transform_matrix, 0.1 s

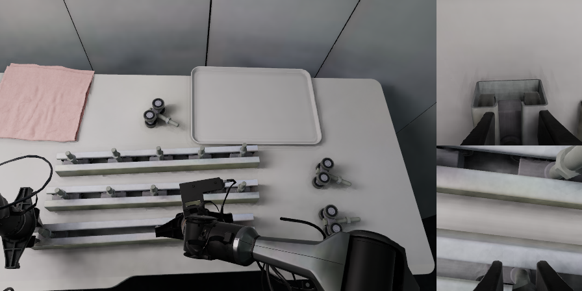R 190 11 75, 32 6 -95, 16 -99 0, 22. L 173 369 54, 0 0 -100, 100 3 0, 29. Camera 28 22 843, 42 -9 -90, -3 -100 9
right matrix: 0.934 0.164 0.317 0.190 0.154 -0.986 0.057 0.011 0.322 -0.004 -0.947 0.075; gripper: 0.022
left matrix: -0.026 1.000 -0.001 0.173 1.000 0.026 0.001 0.369 0.001 -0.001 -1.000 0.054; gripper: 0.029

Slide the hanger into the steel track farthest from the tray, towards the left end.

right matrix: 0.915 0.206 0.348 0.184 0.196 -0.979 0.063 0.051 0.354 0.011 -0.935 0.070
left matrix: -0.030 0.999 -0.024 0.170 0.999 0.029 -0.014 0.367 -0.013 -0.024 -1.000 0.047; gripper: 0.030
